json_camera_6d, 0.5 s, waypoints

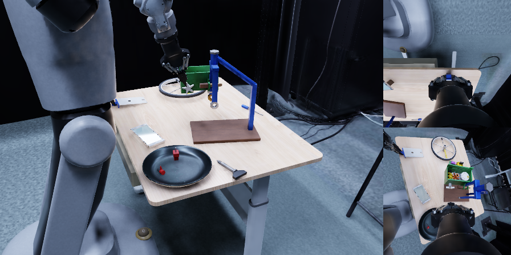R -19 -137 1062, 29 69 66, 94 -32 -8, 0. L -338 -106 1437, 40 71 58, -38 -44 81, 20. Camera 628, -1 -87 -49
{"right": {"position": [-0.019, -0.137, 1.062], "rotation": [-0.162, -0.647, 0.745, 0.943, -0.324, -0.076], "gripper": 0.000}, "left": {"position": [-0.338, -0.106, 1.437], "rotation": [-0.836, 0.540, -0.096, -0.380, -0.445, 0.811], "gripper": 0.020}}

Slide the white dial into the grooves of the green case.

{"right": {"position": [-0.019, -0.137, 1.062], "rotation": [-0.162, -0.647, 0.745, 0.943, -0.324, -0.077], "gripper": 0.000}, "left": {"position": [-0.338, -0.156, 1.410], "rotation": [-0.837, 0.540, -0.095, -0.380, -0.445, 0.811], "gripper": 0.008}}
